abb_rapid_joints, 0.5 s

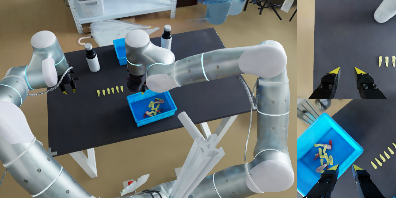R joints 38 -56 -4 100 -37 31 -74, 563 25 101, 0 1 -100, 65 76 1, 33. L joints -16 -39 34 83 27 31 -5, 661 388 88, 0 0 -100, 2 -100 0, 33. Camera -108 146 1091, 52 -13 -85, -25 -97 0
T_ROB_R: MoveAbsJ [38.1,-56.5,-4.2,100.0,-36.6,30.9,-73.9], vmax, fine, tool0;
T_ROB_R: g_MoveTo 33.3;
T_ROB_L: MoveAbsJ [-15.7,-39.4,33.7,82.5,26.9,31.2,-4.7], vmax, fine, tool0;
T_ROB_L: g_MoveTo 33.1;

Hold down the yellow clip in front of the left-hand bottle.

T_ROB_R: MoveAbsJ [41.6,-47.1,-8.2,114.3,-36.5,35.2,-57.3], vmax, fine, tool0;
T_ROB_R: g_MoveTo 33.7;
T_ROB_L: MoveAbsJ [-18.4,-49.8,30.0,81.7,26.3,34.3,-13.9], vmax, fine, tool0;
T_ROB_L: g_MoveTo 33.7;
